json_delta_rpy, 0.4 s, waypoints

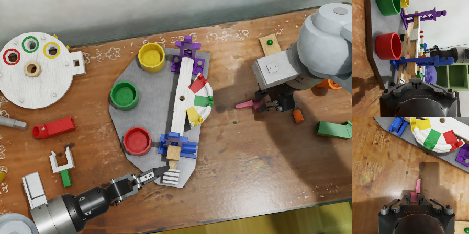R 531 -160 16, -7 18 -98, 94 34 0, 17. L 393 30 72, 44 -86 -25, 6 -25 97, 0. Camera 308 -7 864, 23 2 -97, 0 -100 -2

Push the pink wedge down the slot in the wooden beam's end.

{"right": {"position": {"x": -19.3, "y": 9.3, "z": 5.2}, "rotation": {"roll": -0.9, "pitch": 5.3, "yaw": -12.3}, "grip": 0.00}, "left": {"position": {"x": 0.1, "y": 0.0, "z": 0.0}}}
